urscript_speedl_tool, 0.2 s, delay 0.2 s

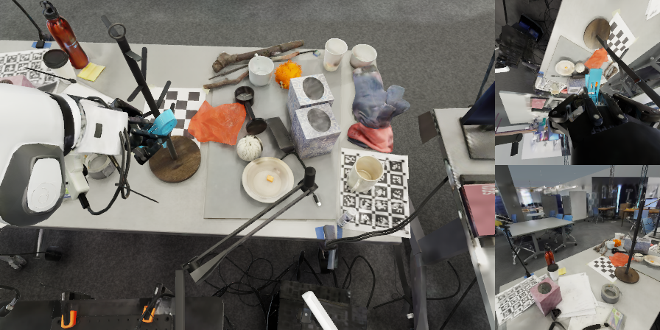R -181 585 364, 41 81 42, -52 -17 83, 24. Camera 997, 0 89 45, 100 0 0

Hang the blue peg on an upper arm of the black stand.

speedl(in_tool([-0.159, 0.113, -0.095, 0.01, -0.38, -0.28]), a=5)
rq_move(255)
